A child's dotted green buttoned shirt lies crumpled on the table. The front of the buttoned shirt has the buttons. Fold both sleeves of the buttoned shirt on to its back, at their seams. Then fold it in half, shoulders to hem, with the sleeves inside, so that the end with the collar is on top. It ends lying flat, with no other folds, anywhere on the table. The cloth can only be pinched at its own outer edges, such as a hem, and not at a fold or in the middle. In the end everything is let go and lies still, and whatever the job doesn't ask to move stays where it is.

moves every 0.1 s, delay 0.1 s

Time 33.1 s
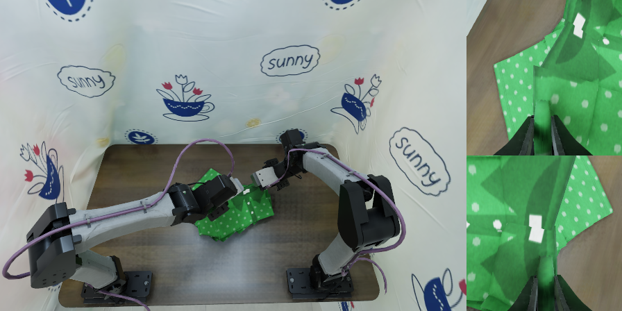C557 R525695347437577502460465585011 L493684332522581555555536425011

R487453500510506522490 L475454500506510527490
R487451501511507521490 L474454501507510526490
R487448502511508519490 L474456503507511526490
R486445504513509517490 L475460505508512524490
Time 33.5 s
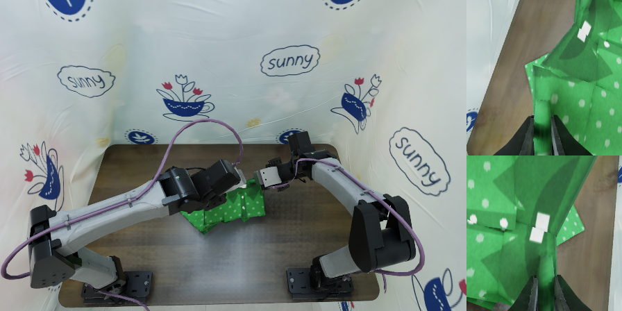C557 R523685345426566512472453584011 L490665333515579559541550424011

R485443505513509516490 L476460507508512523490
R484443504513510515490 L477460510509513522490
R484443505513510514490 L479458511510513521490
R486444506514511512490 L479458513510513520490
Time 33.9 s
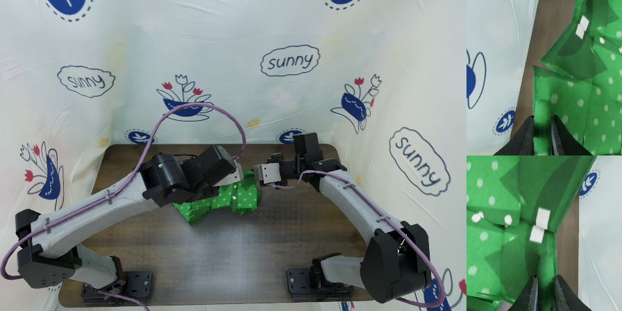C557 R519671345420554525486442580011 L487648334514575565523561424011

R488444507514512511490 L480457514510513520490
R493458508511510509490 L484474512507509516490
R498472508508508506490 L489493509504505514490
R502484508506506504490 L493509506501501512490
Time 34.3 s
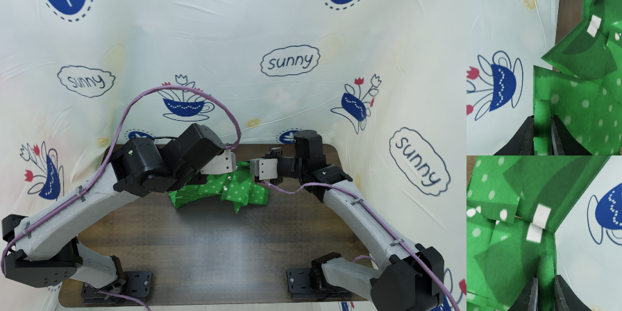C557 R515659345418544536498434575011 L483633336516569570507570429011

R502488506505504503490 L495510505500500509490
R501487504505502502490 L497509506500498507490
R501486503506501502490 L497508506500498506490
R501486503506501502490 L498507506500498505490
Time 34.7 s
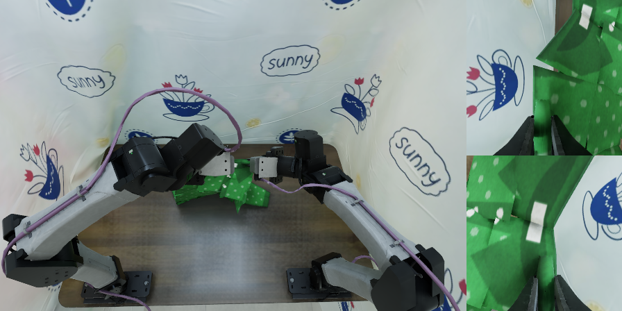C557 R515659346419543539501434575011 L482634337513570570502570429011

R500488502505501502490 L498503504
R500492502504500501490 L498500502
R500496501
hold
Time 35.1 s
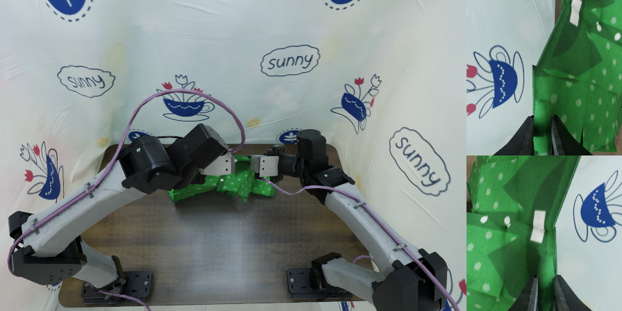C557 R515656347418540542503431572011 L481636338509571570500571429011

hold
hold
hold
hold
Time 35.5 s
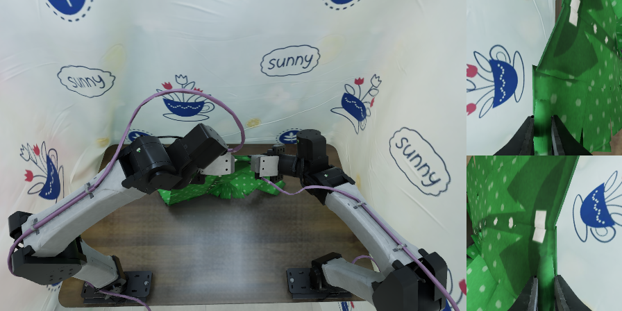C557 R515656347418540542503431572011 L481636338509571570500571429011

hold
hold
hold
hold
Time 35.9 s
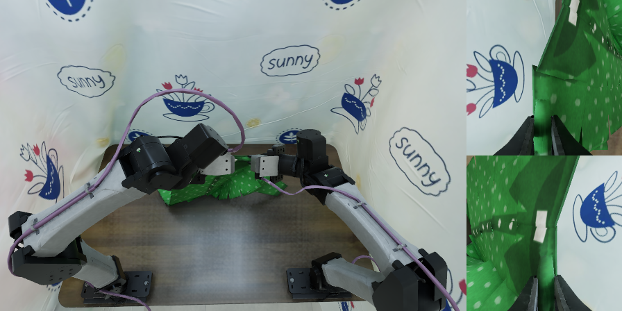C557 R515656347418540542502430572011 L481636338509571570500571429011

hold
hold
hold
hold
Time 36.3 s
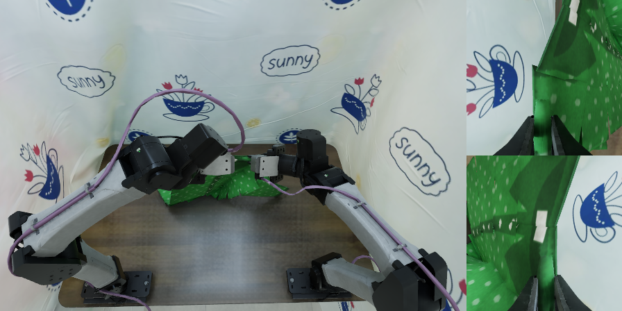C557 R515656347418540542502430572011 L481636338509571570500571429011

hold
hold
hold
hold
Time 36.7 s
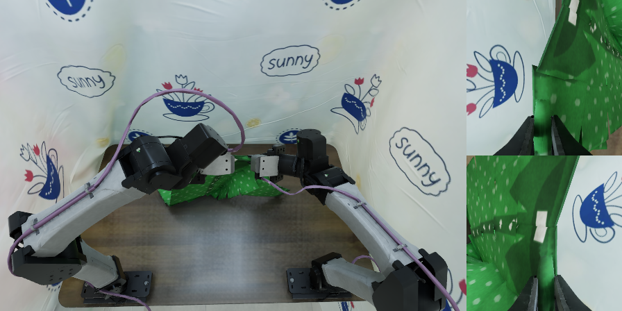C557 R515656347418540542502430572011 L481636338509570570500571429011

hold
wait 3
R499483505505503501490 L499483506505504501490
R499467510510506502490 L498467512511508502490
R499452514516509503490 L497453517515511502490
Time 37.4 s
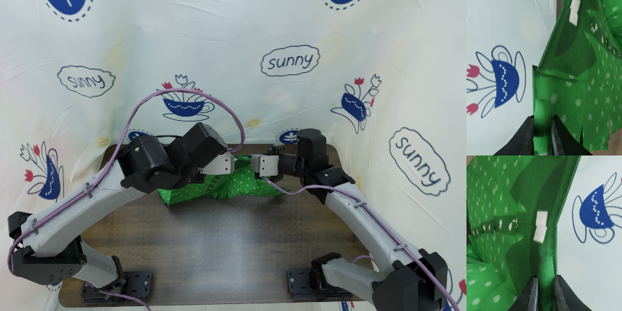C557 R515654347418539542502429571011 L481634339510569571499572430011

R500444516518511504490 L497448519518512503490
R501441517520512504490 L497444520519513503490
R502438519521513504490 L497441520520513503490
R503440521521513504490 L497442522521513502490
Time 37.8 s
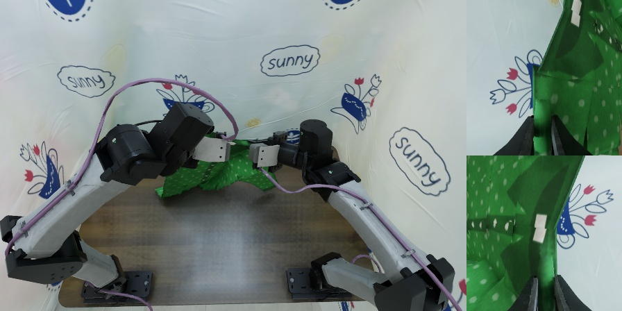C557 R513638352421529554509418556011 L479618345517558580488582444011

R503442523521513504490 L499445524521513501490
R503447527521514503490 L501449526521513500490
R502451531521514501490 L502448527522513498490
R503452532521513501490 L503445527523514497490
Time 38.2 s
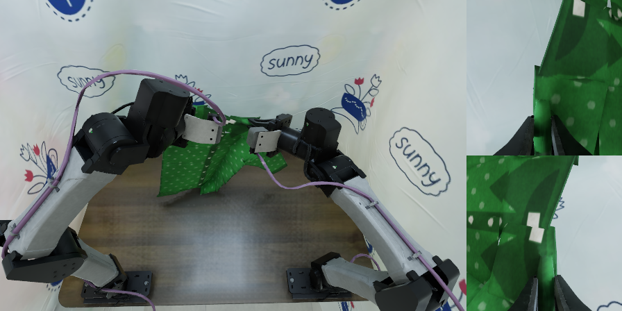C557 R513624357425517564515410541011 L477608353522547586480588457011

R504450532522513501490 L503442527524514496490
R505451531521513501490 L503444527523513495490
R505453531520512500490 L505446527522513495490
R505462532517511499490 L507460530518512494490
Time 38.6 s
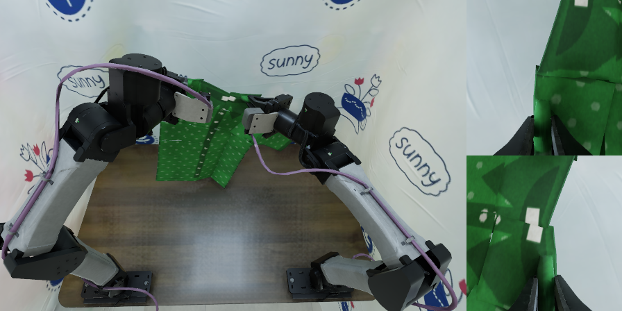C557 R512612366431506572517405524011 L475596363529531590478594475011

R506471534514509498490 L511474534514510494490
R507481537511508498490 L512489538510509494490
R508487539508508497490 L513495539509508494490
R509489538508507497490 L511497538508508493490
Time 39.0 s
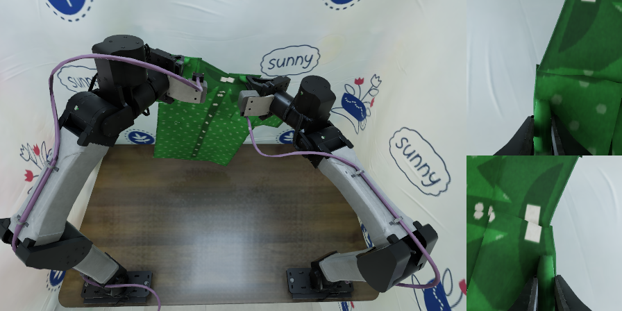C557 R511606378435501576514402514011 L474591375536520591480597486011

R508488536507506497490 L510497537508507492490
R508489532506505497490 L509500535506506492490
R507490529506505496490 L509503532506506492490
R506494524504504496490 L509505528504505492490
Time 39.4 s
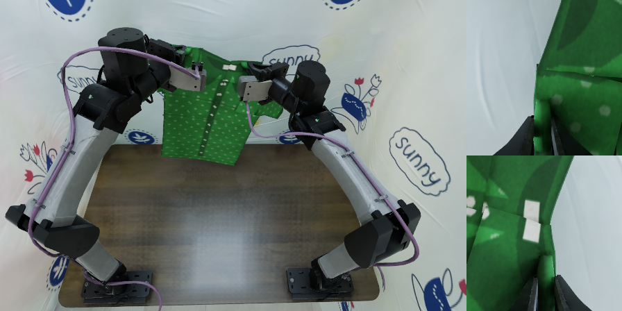C557 R513604389438500578511401509011 L473592386540515591484598491011

R505496522503503496490 L508507525504505492490
R505498515502503497490 L508503517504504493490
R505499514502503497490 L507504516503504493490
R505499513502503497490 L507503515503503493490
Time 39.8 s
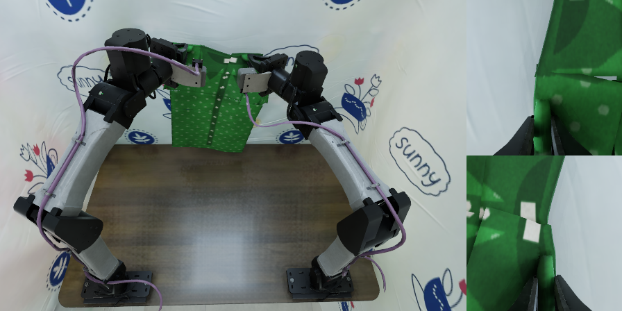C557 R513604394438501579508401507011 L474595391542513590487599492011

R505496514502503497490 L506504516503503493490
R506498511501503498490 L506506514502502495490
R505499510501503498490 L506507513501502495490
R505499509501502499490 L506506512501502495490
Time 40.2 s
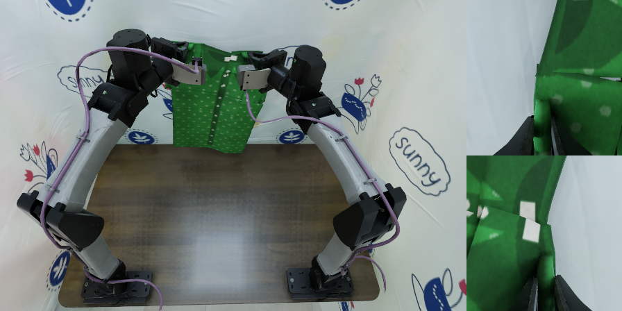C557 R513604397439503579505400507011 L474596394543510590490599494011

R505498511502502499490 L505506512501502495490
R505499511502503499490 L505507513501502495490
R505499511502503498490 L505509514501502495490
R504498509501503499490 L505508511501502496490
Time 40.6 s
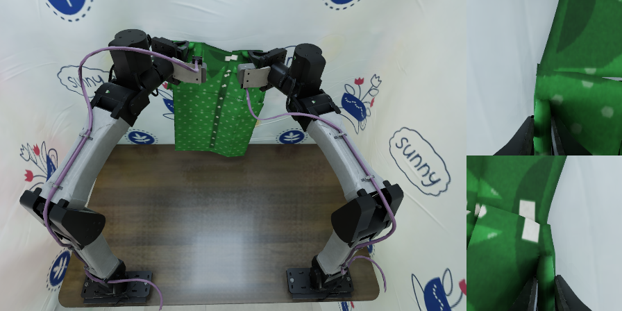C557 R513604399439504579503400507011 L474596396544509590493600494011

R505497507502503499490 L505506509501502496490
R505497505501503500490 L505504506501502497490
R505497504502503500490 L505503505501502497490
R506497504502503500490 L505504505501501497490
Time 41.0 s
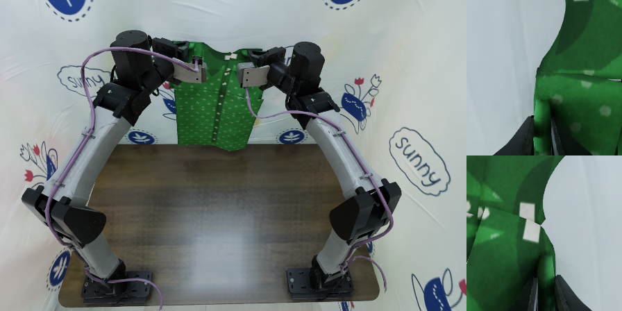C557 R513604399439504579502400507011 L474597397544508589493600494011

R505497505502503500490 L505504505501501497490
R505497504 L504504505
R503497503 L503501503
R502497502 L502500501
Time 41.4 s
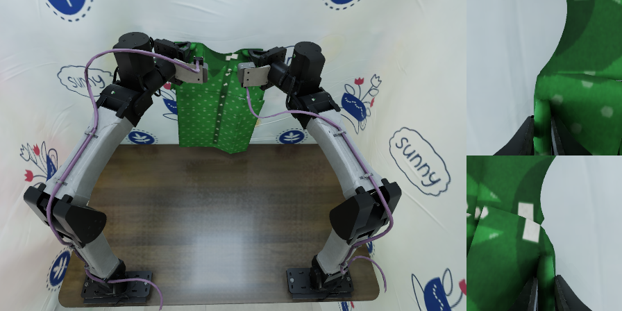C557 R514604400439504579502400507011 L475598399545507589495600495011

R502497502
R501497501
hold
hold
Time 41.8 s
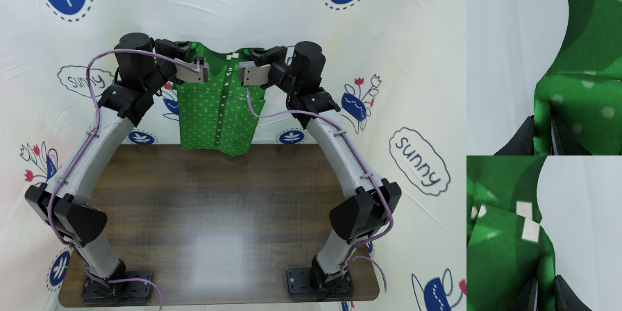C557 R514603400441503580502400505011 L475598399545506589496600495011

hold
hold
hold
hold
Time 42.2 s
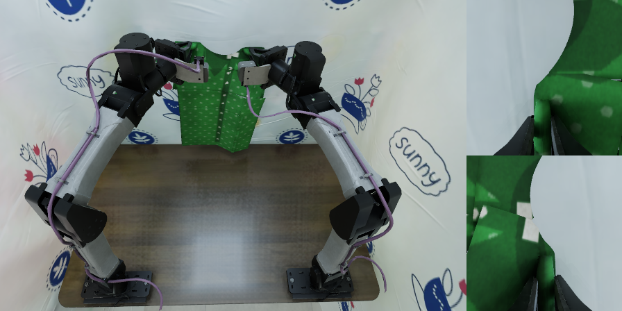C557 R514603400441503580502400505011 L475598399545506589496600495011

hold
hold
hold
hold
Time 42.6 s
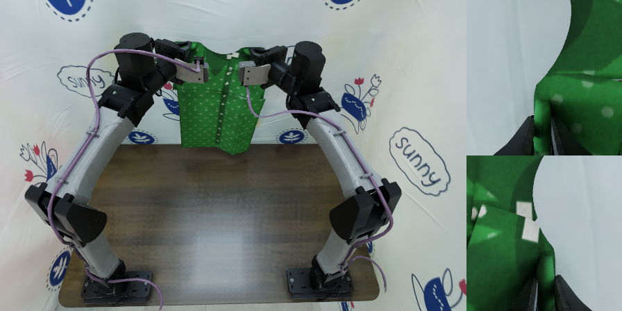C557 R514603400441503580502400505011 L475598399545506589496600495011

hold
hold
hold
hold
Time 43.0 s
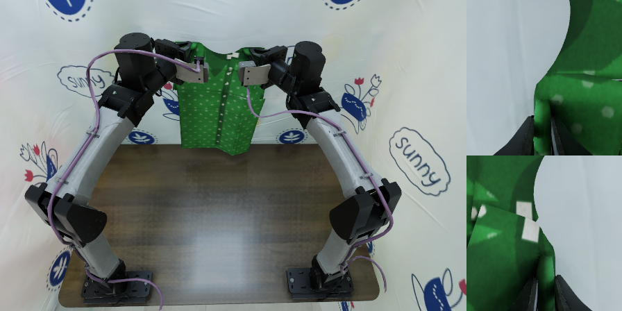C557 R514603400441503580502400505011 L475598399545506589496600495011

hold
hold
hold
hold
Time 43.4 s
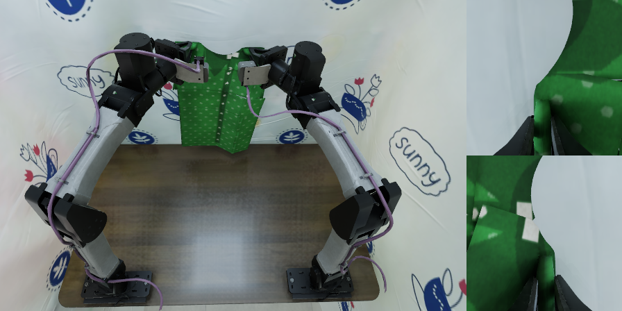C557 R514603400441503580502400505011 L475598399545506589496600495011

hold
hold
hold
hold
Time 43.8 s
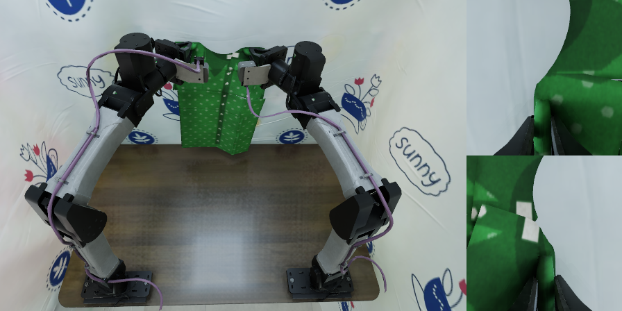C557 R514603400441503580502400505011 L475598399545506589496600495011

hold
hold
hold
hold
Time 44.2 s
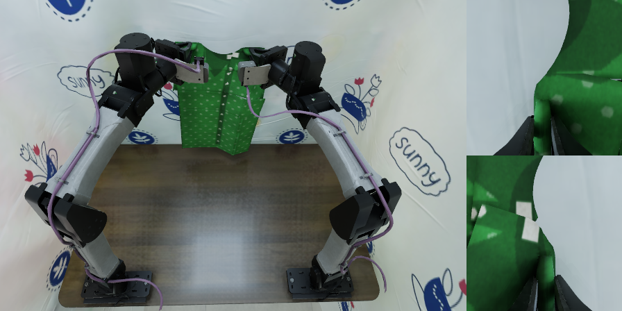C557 R514603400441503580502400505011 L475599399545506589496600495011

hold
hold
hold
hold
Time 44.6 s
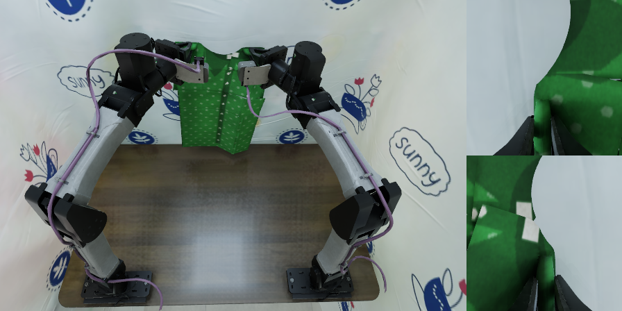C557 R514603400441503580502400505011 L475599399545506589496600495011

hold
hold
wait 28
R500505501499500499490 L500508501499500499490
R500510501498500498490 L500517501498500498490
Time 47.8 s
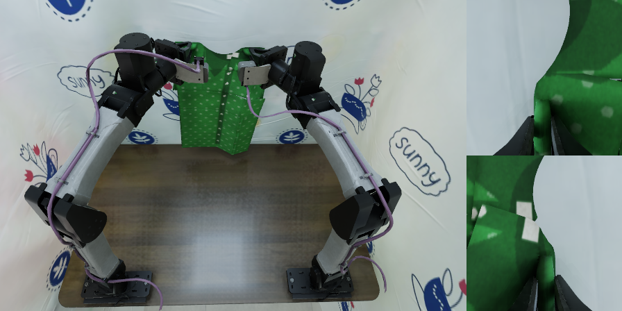C557 R514603400441503580502400505011 L475599399545507589496600495011

R501514501497500498490 L500523501497500497490
R501518500496500497490 L500521501498500496490
R501520497496500497490 L501515498499500495490
R501521493496500497490 L500510494500500495490
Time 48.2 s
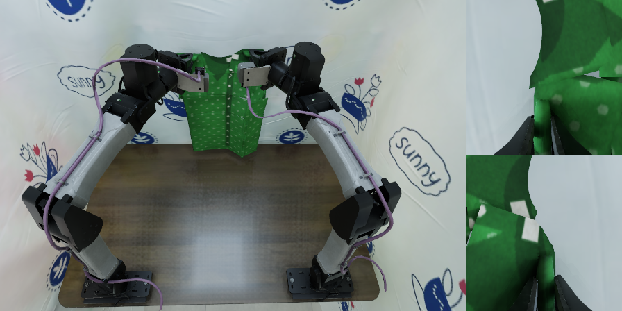C557 R514605401441505580501400507011 L475608398545512589495599489011

R501518488497500498490 L501504490501500496490
R502510482498500499490 L500501488501500496490
R504500477 L500499487501500496490
R504494474502500501490 L502501486501500496490
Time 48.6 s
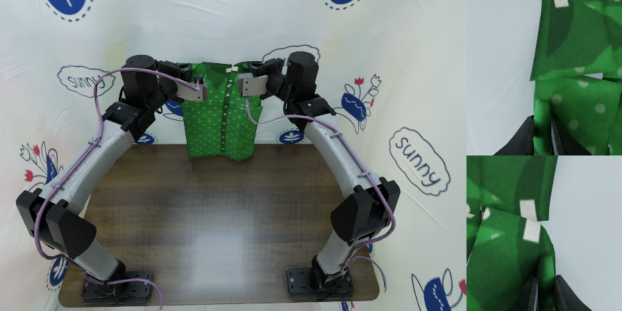C557 R514615400441513580498401515011 L474613395545514588496599487011

R502494473 L502503485500500497490
R501496474501501501490 L502504485500499497490
R501498475 L501504484500499497490
R502499475501501502490 L501504484500498497490
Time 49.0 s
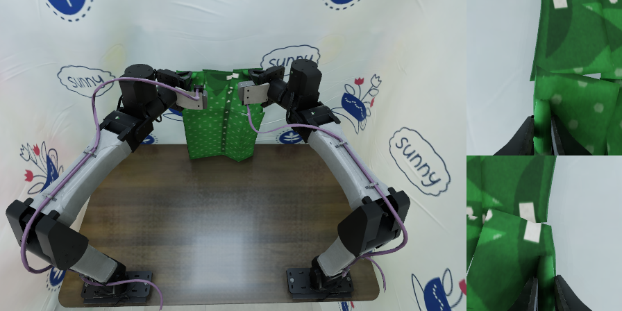C557 R514616393440514579497401516011 L474615389546514588497599485011

R504502476500501502490 L501505486499498497490
R503503478 L500506488499498497490
R503504482 L500510491499498497490
R502507484500502502490 L500512493
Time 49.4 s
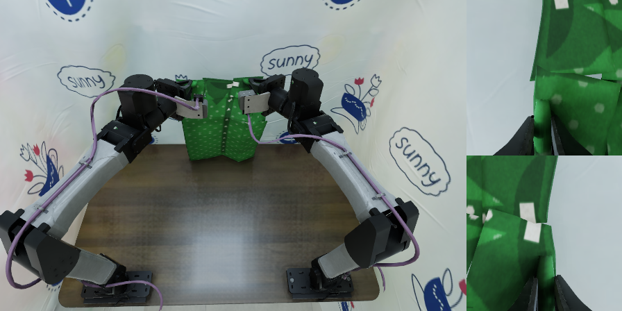C557 R515620387440516578496402518011 L474618383546516587498599483011

R502508485 L501513495
R502508486 L501512495500499498490
R503508485501501503490 L501511495
R503506486501501503490 L501510494500499497490
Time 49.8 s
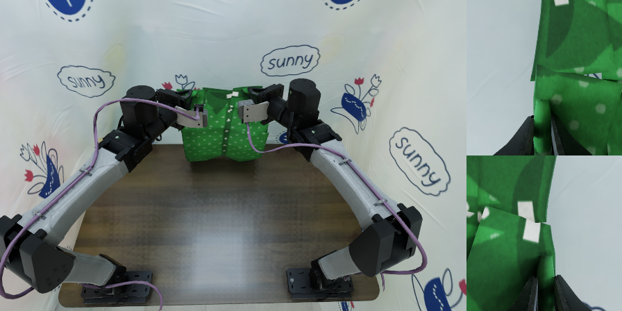C557 R514625384440519578496402520011 L474624380546518587497598481011

R503508479501502503490 L502513487500499497490
R502510473501502503490 L501516482500498497490
R502513464501502503490 L501518474500498497490
R503512461502502503490 L501517470500497497490
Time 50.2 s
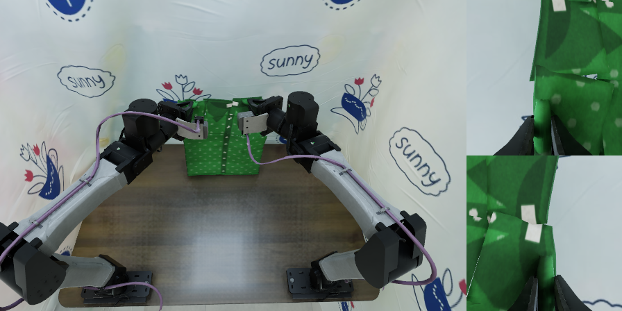C557 R514632377441521578495403523011 L474631373546520586497598479011

R503512461502503503490 L500515469500497497490
R503513461501503503490 L500515469500496497490
R504514461501504503490 L499517469500496497490
R505516461500504503490 L499520469500496497490
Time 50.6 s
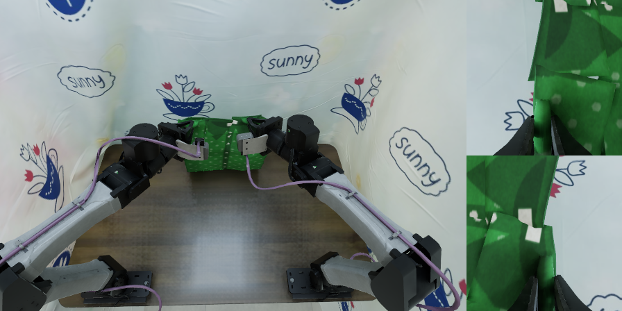C557 R514638365440521577495403523011 L475636362546521586497598478011

R505511472501504503490 L499514480500496497490
R505511473501504503490 L499513480500495497490
R505514471501504503490 L499514477500495497490
R505520463500504502490 L500521468499496498490
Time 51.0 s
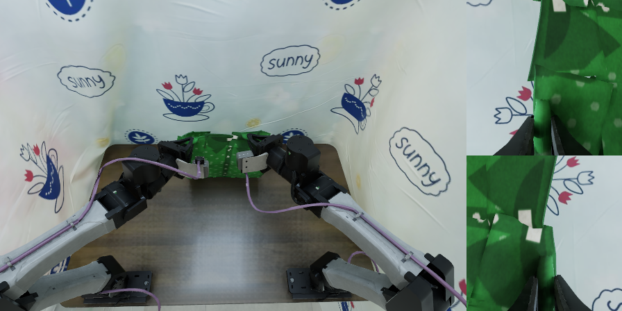C557 R514643355441522578495403524011 L475642352545521587497597477011

R505513471500504503490 L498515477499496498490
R506513473500505503490 L497514479499495498490
R507519472499505502490 L497519478498494498490
R506527465498505501490 L497526471497494499490
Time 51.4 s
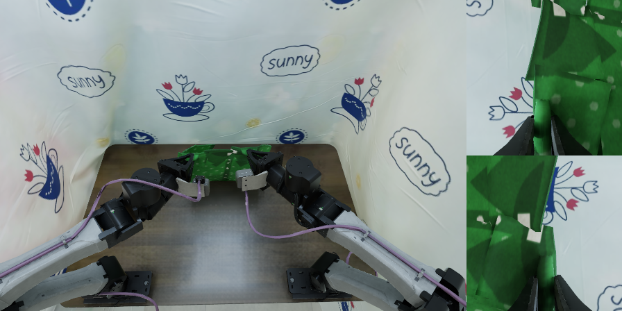C557 R514647344441521578496403523011 L475647341546521587498597477011

R507520474498505502490 L498520478498495499490
R507523477498506502490 L495522481498494499490
R507528477498506501490 L494528481498493500490
R506536471498505501490 L494534476497493500490
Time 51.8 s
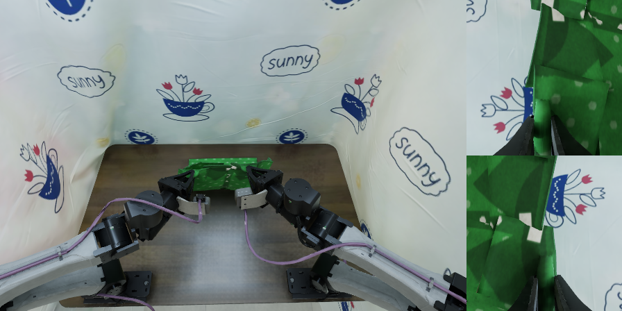C557 R513653334442522578496403524011 L476653332545522586499597476011

R507525480499505502490 L496524482498495499490
R508524483499507503490 L494523485499493498490
R507525483499508503490 L493526484499493498490
R505534476499507503490 L494534478499493499490
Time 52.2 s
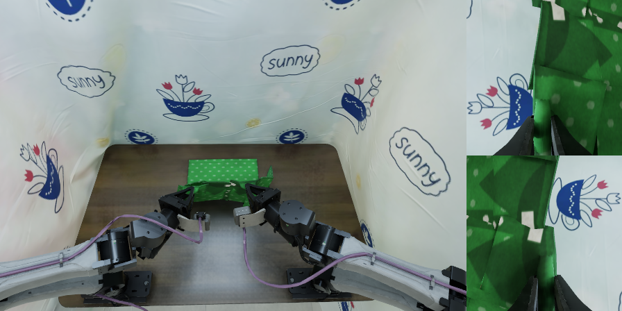C557 R513662326442525578494404526011 L475662324544524586498597475011

R507525485499507503490 L495523485499494498490
R509524488500508504490 L494521487499493497490
R508523486500508505490 L494523486499493496490
R506528482499507504490 L494530483499493498490
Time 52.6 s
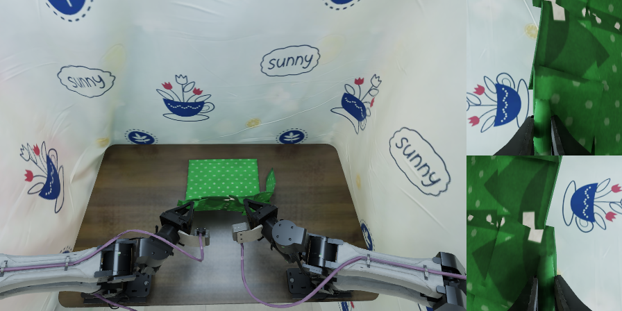C557 R512672317444526578493404527011 L475672316543525587498596473011

R506533480498506504490 L494535480498494499490
R508532483498508505490 L493535481498493498490
R508531485499508504490 L492531484498493498490
R508531485498508504490 L490534484498492499490
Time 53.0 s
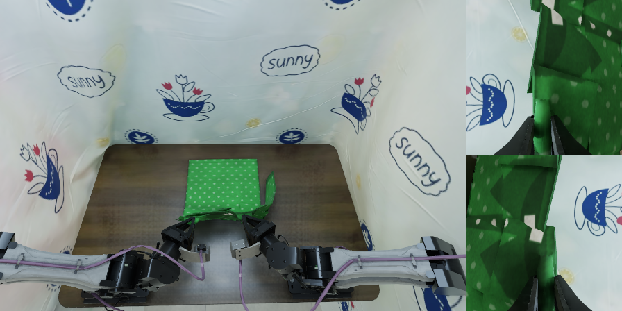C557 R511681310443528577492405529011 L475681308544527586498596471011

R507531485498509506490 L489535484499492499490
R508526488498508506490 L490531486499492500490
R508527489498508506490 L488530489499492500490
R509523491497509507490 L488526491499492499490
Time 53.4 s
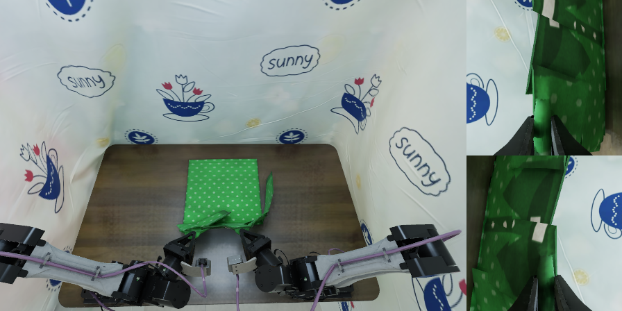C557 R510692303445531578489405530011 L475692302542531585497594467011

R507522491497508507490 L490522490500493498490
R508517496498507505490 L493513493501494498490
R507511498498507506490 L493509496501494498490
R505508498498506506490 L493507498501494499490
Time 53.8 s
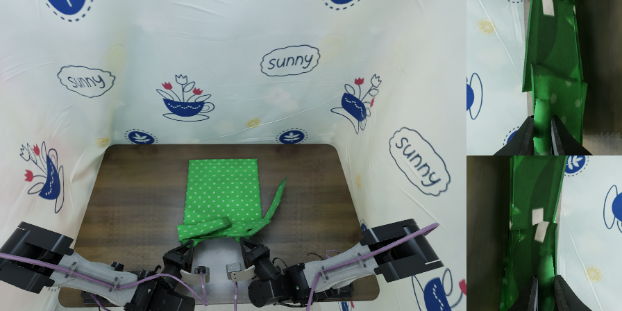C557 R511700299448533579492406534011 L473700298539535586499593463011

R504508497498505505490 L494507497502496500490
R504507498499505504490 L494507498502496501490
R504505499499505503490 L493506498502497502490
R505506499500505502490 L494506498503497502490
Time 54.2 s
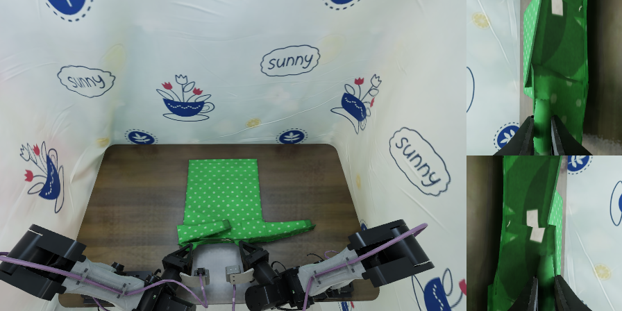C557 R510703297449534579494407537011 L472703296537536586502592461011

R506506499500504501490 L494506498503498503490
R507507499501504500490 L494507498502498504490
R508505501502504500490 L495504500503498504490
R508502503502503500490 L496502501503498504490
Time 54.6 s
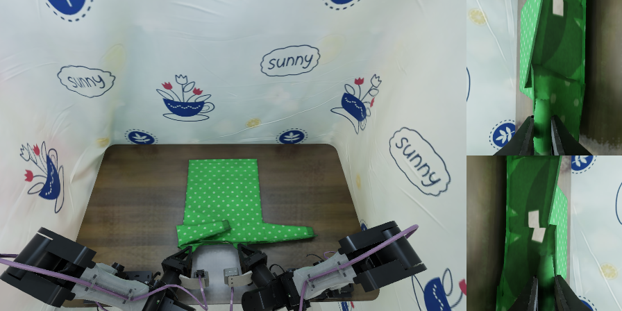C557 R509705296449536578496408539011 L471705295536536586504591460011

R509500504503503500490 L496502502503499504490
R508499504503503500490 L496501502503500505490
R509499504503503500490 L496501502503500505490
R508499504503503500490 L496501502504500505490
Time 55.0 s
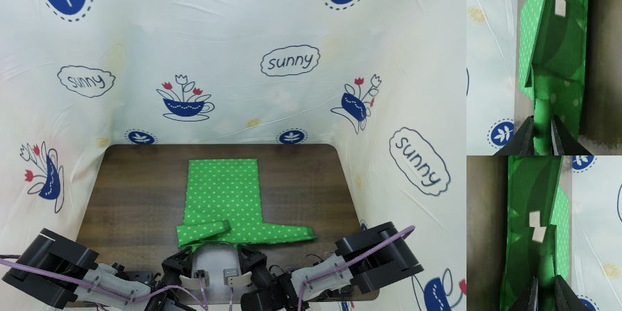C557 R509705296450536579497408540011 L471705295536536586505591459011

R507499504503502499490 L496501502503500505490
R506500503 L497500501503500504490
R505501502
R504501502
